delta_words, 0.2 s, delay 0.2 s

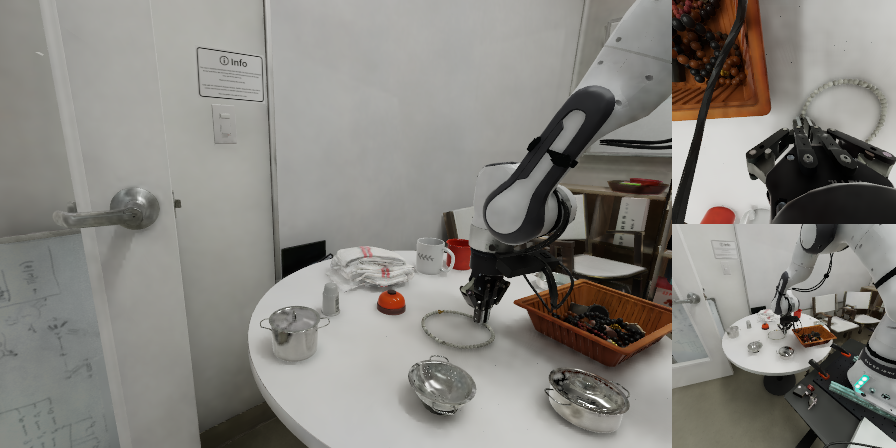R 328 389 684, 0 100 0, -92 0 -40, 7. Camera 403, 0 25 97, 100 -1 0

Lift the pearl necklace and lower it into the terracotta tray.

R right 1 up 9 near 1 tipaway 0 close 6
